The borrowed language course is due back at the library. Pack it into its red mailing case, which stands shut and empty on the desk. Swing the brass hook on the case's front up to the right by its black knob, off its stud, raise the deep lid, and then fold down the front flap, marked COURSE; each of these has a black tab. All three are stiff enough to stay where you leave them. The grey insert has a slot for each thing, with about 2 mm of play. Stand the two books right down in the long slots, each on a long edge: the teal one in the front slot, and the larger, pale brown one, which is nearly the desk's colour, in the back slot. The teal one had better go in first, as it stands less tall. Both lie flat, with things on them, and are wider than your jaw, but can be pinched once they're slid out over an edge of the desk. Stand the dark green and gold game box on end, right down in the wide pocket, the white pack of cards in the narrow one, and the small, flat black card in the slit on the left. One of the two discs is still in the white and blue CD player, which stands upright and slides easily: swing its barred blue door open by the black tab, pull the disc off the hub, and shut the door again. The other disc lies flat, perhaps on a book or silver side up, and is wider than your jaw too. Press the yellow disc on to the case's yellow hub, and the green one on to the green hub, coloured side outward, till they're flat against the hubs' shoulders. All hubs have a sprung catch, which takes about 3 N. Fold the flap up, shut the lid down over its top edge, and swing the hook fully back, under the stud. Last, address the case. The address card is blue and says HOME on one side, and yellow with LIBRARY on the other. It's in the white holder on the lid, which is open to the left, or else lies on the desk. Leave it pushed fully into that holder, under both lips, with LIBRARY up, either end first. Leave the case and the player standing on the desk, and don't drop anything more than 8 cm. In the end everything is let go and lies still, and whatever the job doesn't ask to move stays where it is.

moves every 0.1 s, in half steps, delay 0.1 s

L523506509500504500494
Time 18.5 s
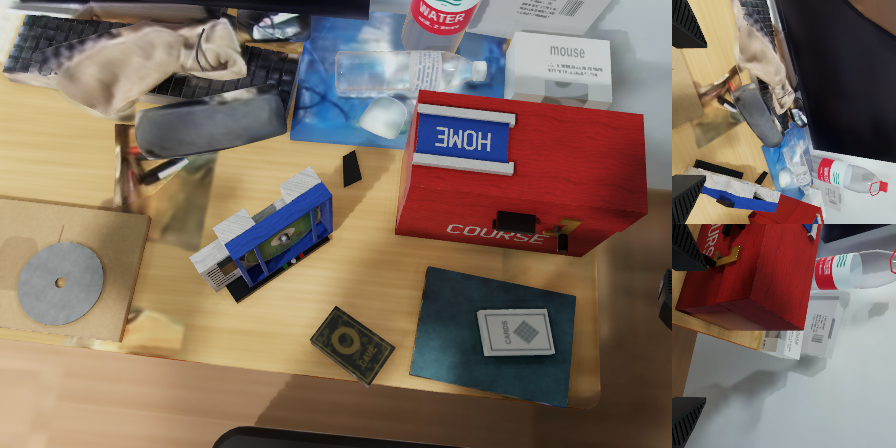C571 R603661295488556582599499516108e582651170 L408634287542557571587498450108e407638179

L545514517498510498494
L586524531498518496483
L611532540498524496486
L629536541498526496477
L633538540498526496483
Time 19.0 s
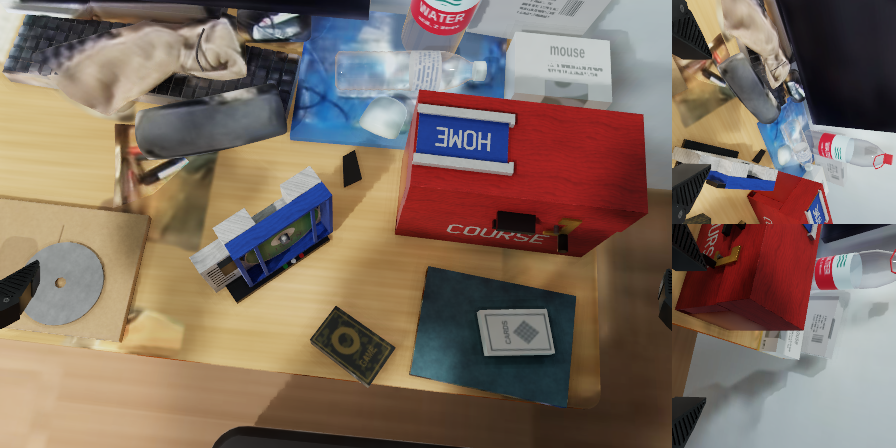C571 R603661295488556582599499516108e582651170 L429641296552557563579496438088e405641185

L638538536500524496476
L640538532500522496483
L642536524500520496476
L641534520500518498483
L643532512502516498475e509520554
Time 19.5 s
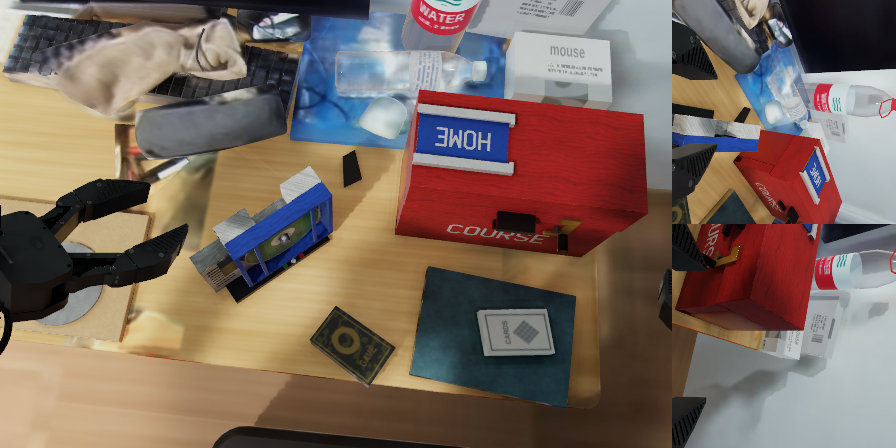C571 R603661295488556582599499516108e582651170 L463651304563556553567494426054e406646198

L645532506504514498482e517522549
L644534496504510498473
L646530489504508498481
L647532479504504496475
L645532473506502496483
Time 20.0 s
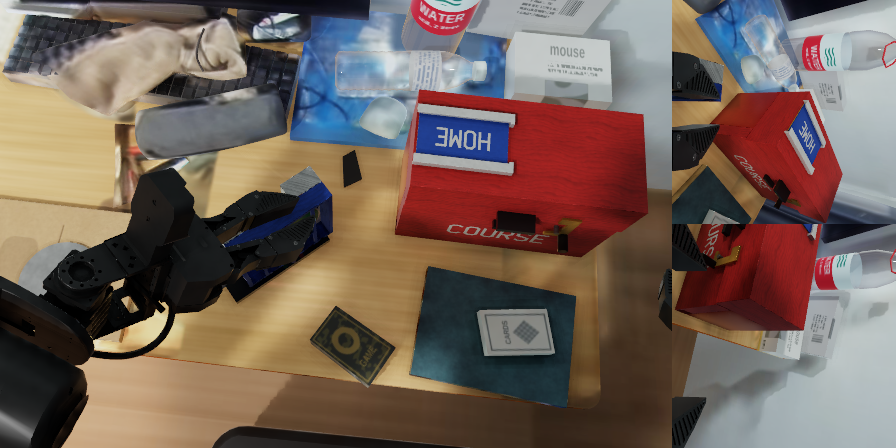C571 R603661295488556582599499516108e582651170 L497660306565554553564498423019e415653207

L646536463504500496488
L642540462504494496495
L644542459504492492500
L642544460502492492500
L642548466502492494500
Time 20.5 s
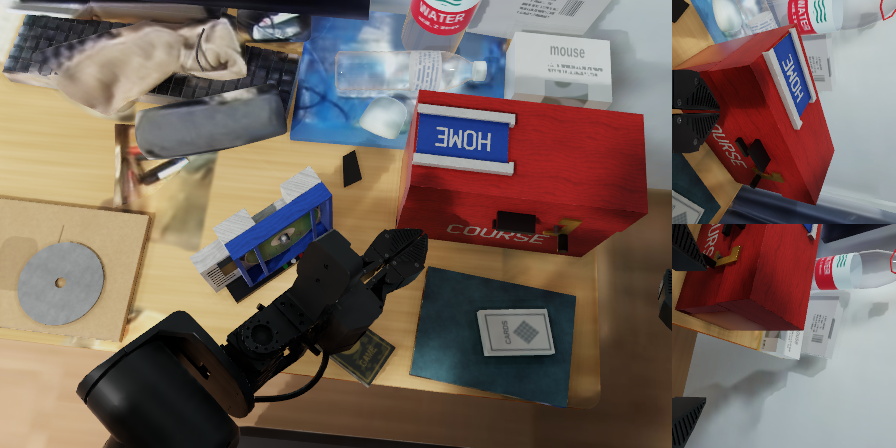C571 R603661295488556582599499516108e582651170 L531670299562548562571499429002e432660206

L645542475506492494500
L627538478506494494500e567510512
L611536479504494496500e555506519
L578526489504494498500
L557516489504498498500
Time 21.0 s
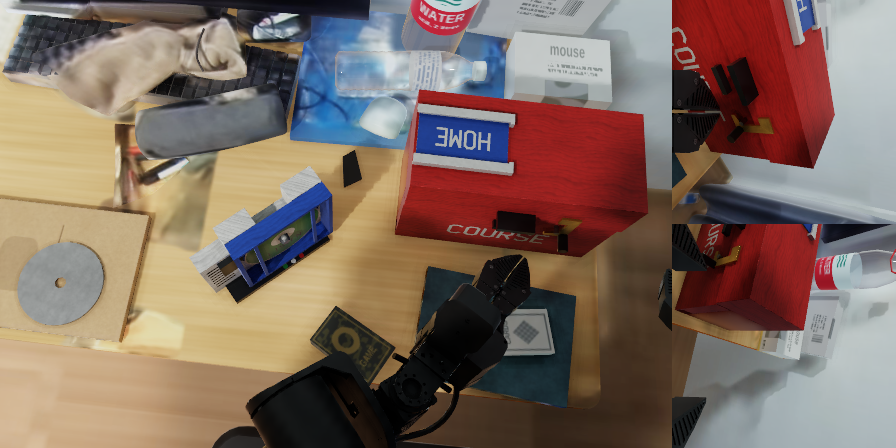C571 R603661295488556582599499516108e582651170 L561678296559541569576499435002e448663206

L526510496
L510504495e499502516
Le495502514
hold
hold
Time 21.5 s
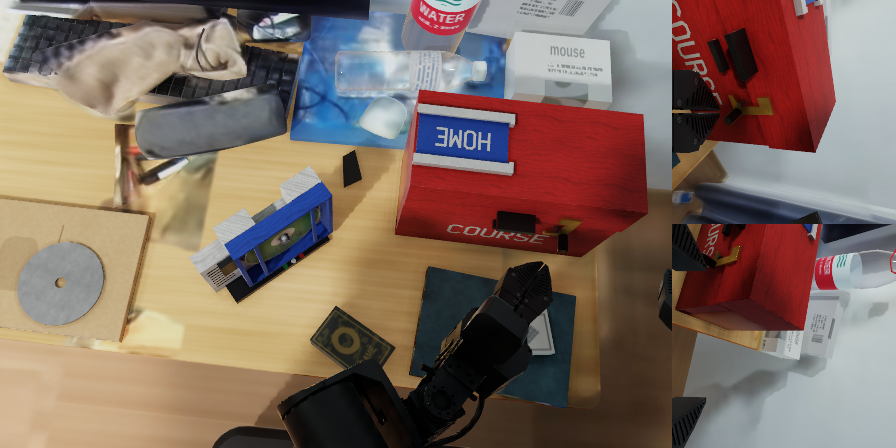C571 R603661295488556582599499516108e582651170 L563679295559541570577500436002e451663208

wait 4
L509514512
L517528523500500502500
L520528533
L518516539e507500554
L520504535e504500560
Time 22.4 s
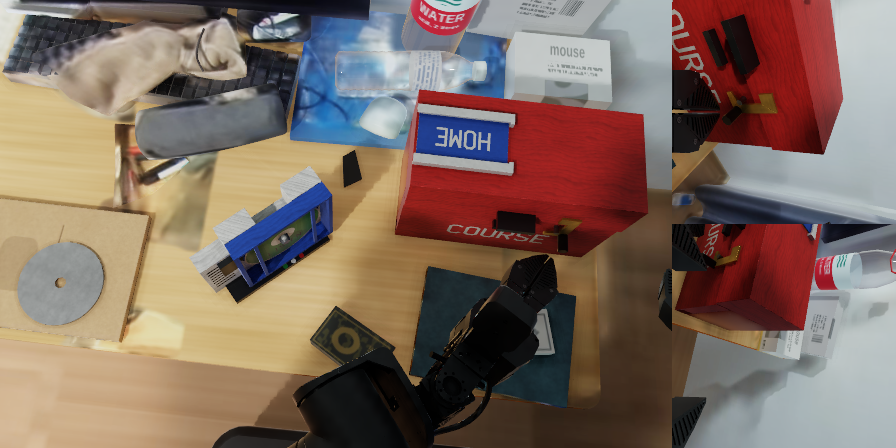C571 R603661295488556582599499516108e582651170 L568684300559541570577499436002e454663212

L522498529
L531490510
L536484500500500498500
L534478494e510496537
L528478494e505494546
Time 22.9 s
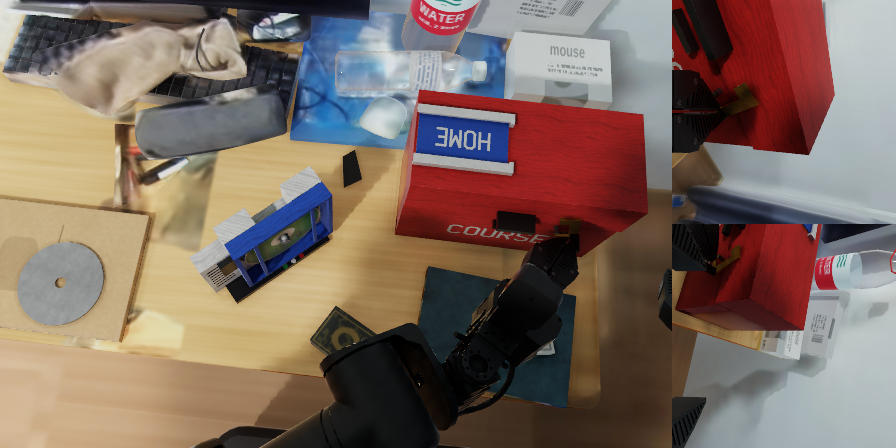C571 R603661295488556582599499516108e582651170 L575681303558541570577499437002e457663220

L511480487
L498488472
L488496465
L482500467e468502506
L489500481e477500513
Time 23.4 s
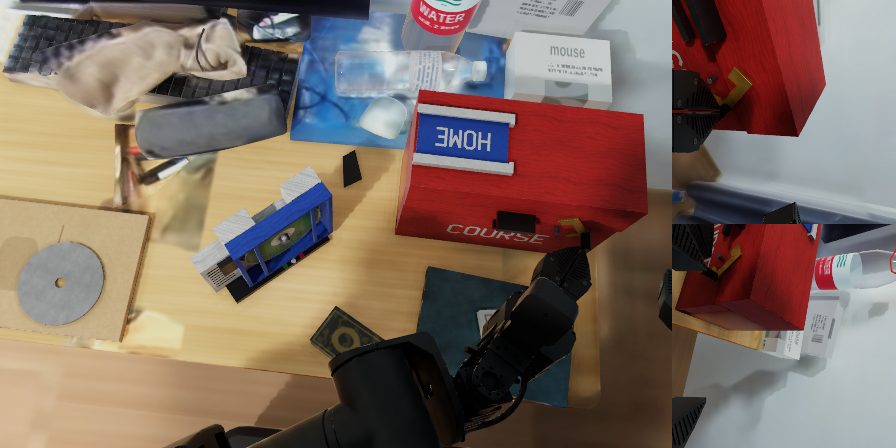C571 R603661295488556582599499516108e582651170 L574679298558541570577500436002e456662223

L498496496
L502496500
hold
hold
L476504499502496498500
L450508499504492498500
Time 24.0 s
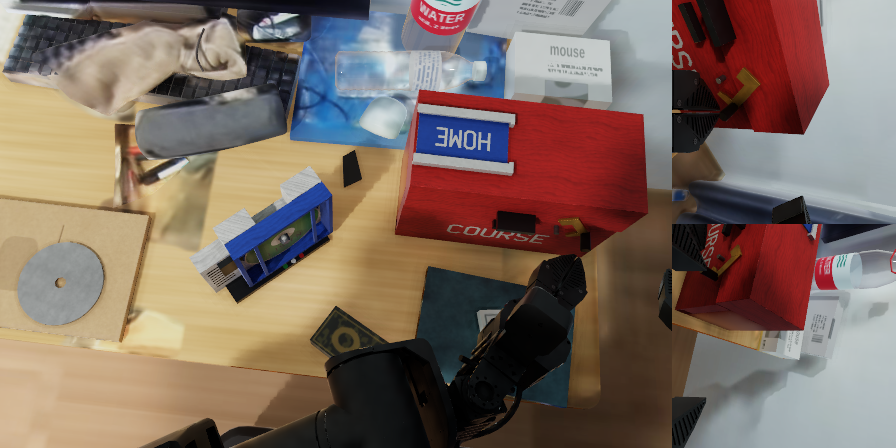C571 R603661295488556582599499516108e582651170 L572678298558539571577500437002e450662223

L420508505510484495500
L403492514515480489500
L429496526511486489500e447496489
L462496540506490494500
L489470545506494496500
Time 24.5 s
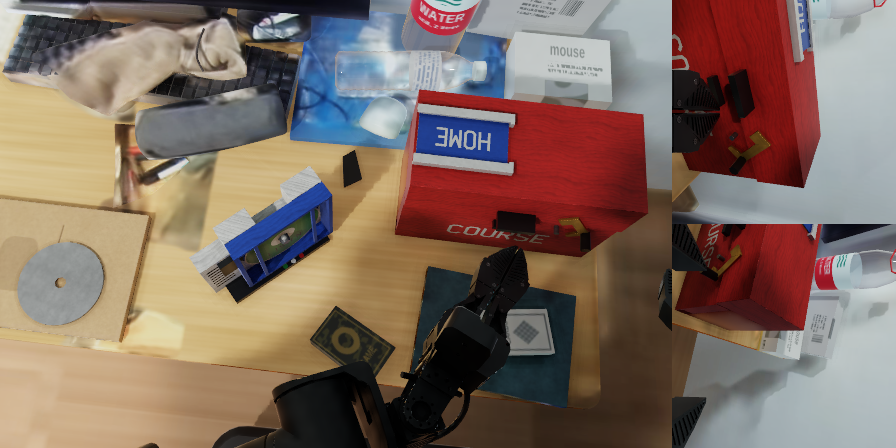C571 R603661295488556582599499516108e582651170 L555678303551528581585500447002e440662219

L500450540506496496500
L506424536508494494500
L504402540510490491500
L503402548510490491500
L503408556512490493500
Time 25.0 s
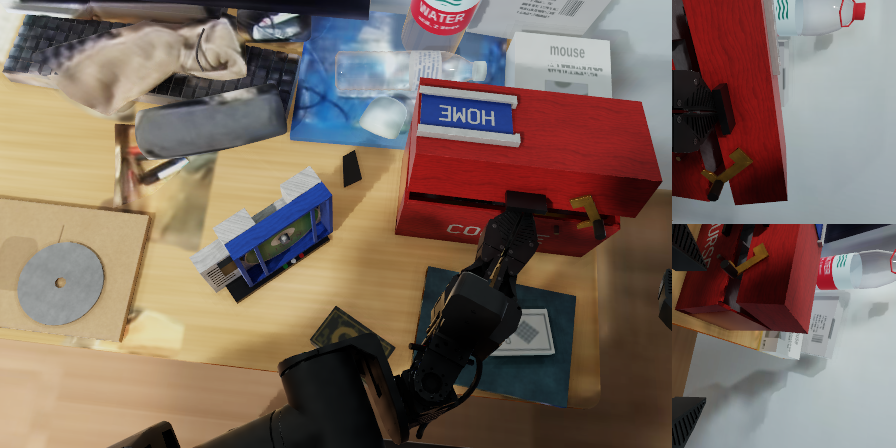C571 R603661295488556582599499516108e582651170 L556662312547522585587499451002e445662225

L504416568512490493500
L504422574510488493500e534488560
L503434584502488500500e540482572
L505440590498488504500
L506462594490488507500
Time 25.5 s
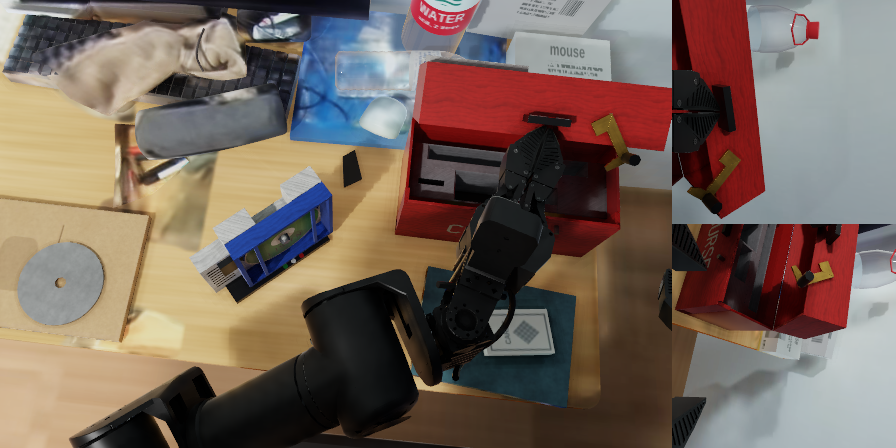C571 R603661295488556582599499516108e582651170 L558645330540519590592500460002e454658239

L506484594483490509500
L502498596483488509500e532448596
L500504598484488509500e512432609
L501508578486490509500
L501508554490492505500
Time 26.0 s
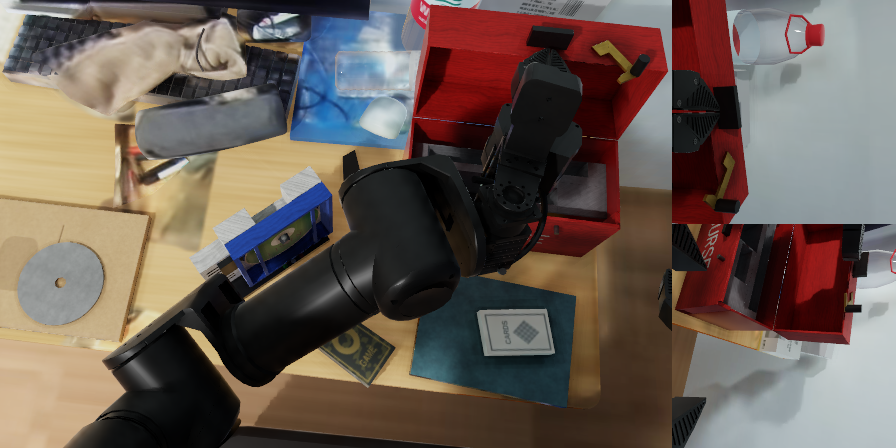C571 R603661295488556582599499516108e582651170 L560645352529535589595500468002e464648257

L505506524
L500502508
hold
hold
hold
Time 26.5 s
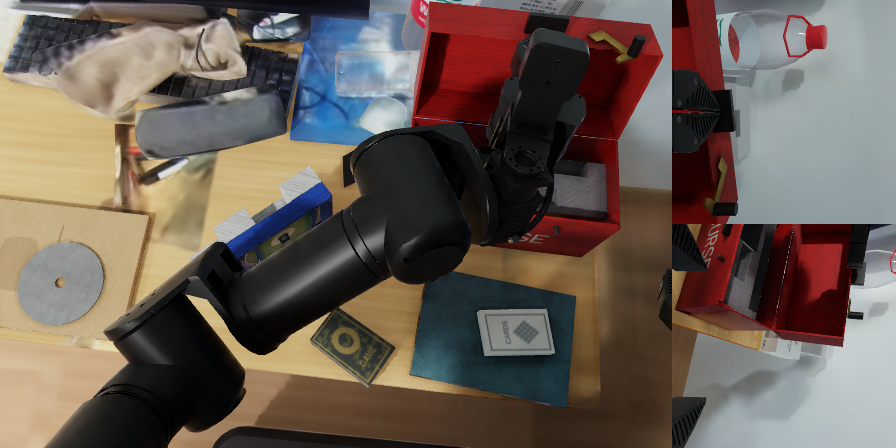C571 R603661295488556582599499516108e585650170 L560646355528537588595500470002e463644262

R494508500498490500500 L497498478
R486518501498478500500 L496496458
R478532495496464496495 L475500453498514502500
R467542490492452496495e585456479 L452504461498524504500e399500516
R463548484490444495492e597450488 L406502475498532508500e351484523
R463548478489442491494 L392500474499542512500
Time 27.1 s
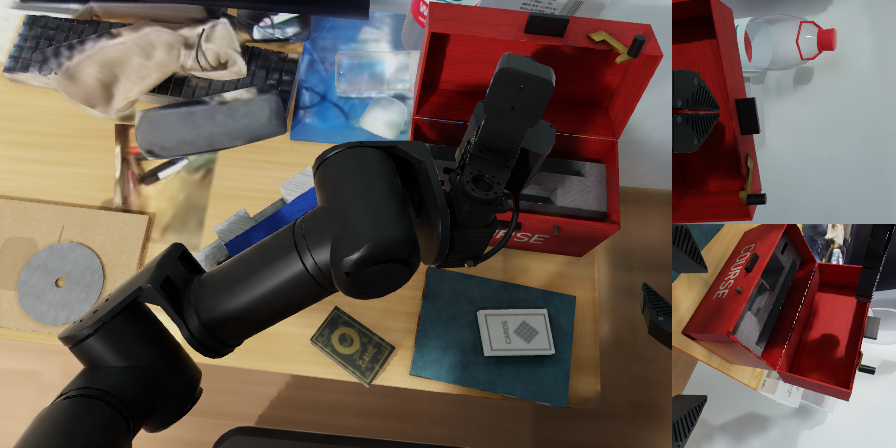C571 R594667294460559570586498551103e598644168 L551648344541542581589502454002e446643262

R456548475492440492493 L374494477497542514500
R454544473492438492495 L374492471495540514500
R456544471492440492494 L372486469493536516500e367436480
R456540473494440492500 L376490463491536519500e384430473
R458540468494440492500 L376486463489532519500
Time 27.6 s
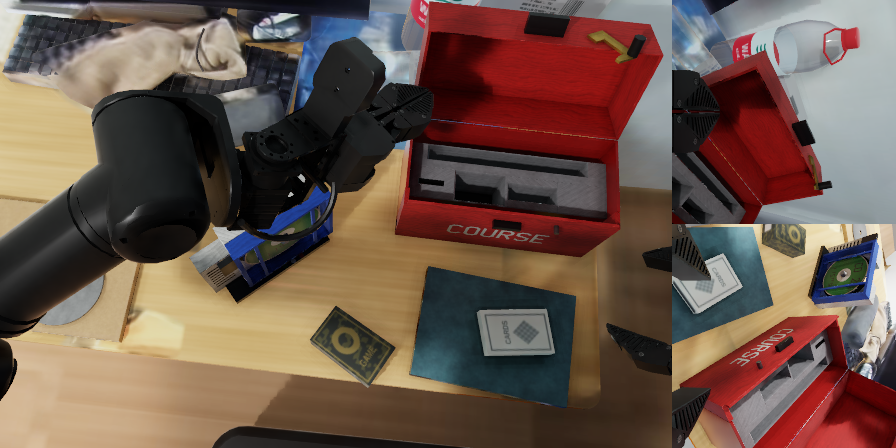C571 R581678287433566535545498590095e616634176 L519648335562555556564508423002e409628260

R460538468495440490500 L374488463487528521500
R466532472498450492500 L379484459487524521500
R473524476498458494500 L379486457487522521500
R481518483498470496500 L383484455485520521500e445432455
R487512491498478498500 L383484453483518521500e457440456
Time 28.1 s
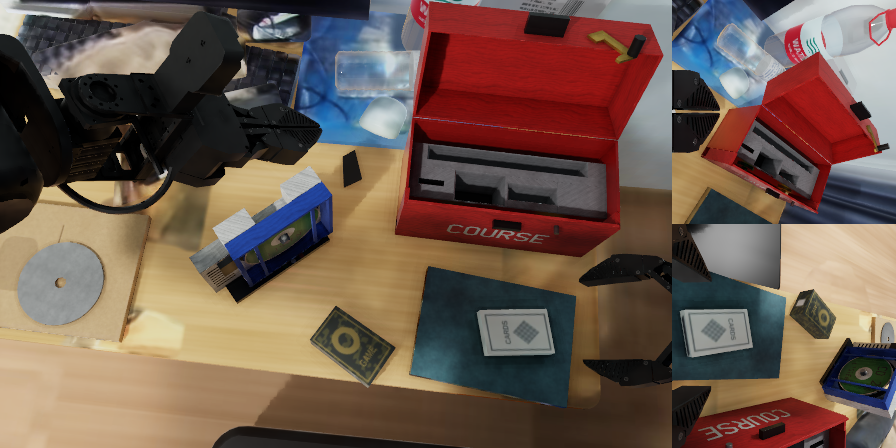C571 R573685279429570503503500600094e625630188 L487647322560573531542504409002e388608250

R494506494500488498500 L401484458487514517500
L416488463489510517500
Re512486503 L442490471493508510500
Re512484503 L459494480494504508500
L479500487496502504500
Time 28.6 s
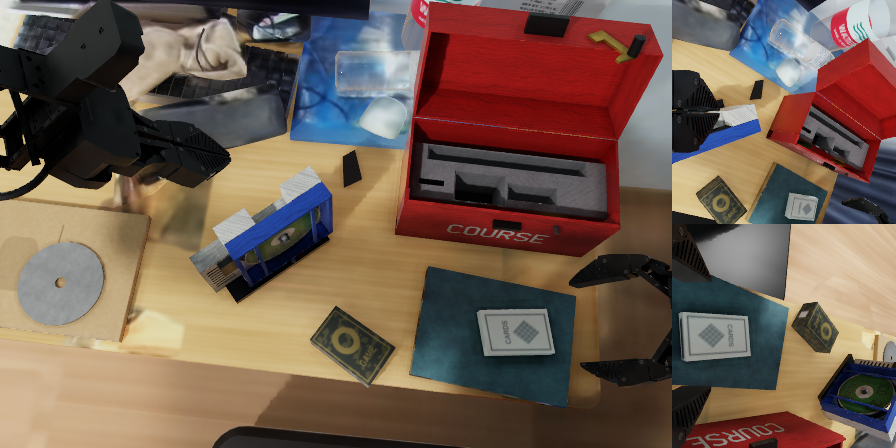C571 R572686279430571499498499600094e627629192 L468643314553583519533500406002e381597242

L496500494
hold
hold
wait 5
R496526502498502502492
R494550504498502502492
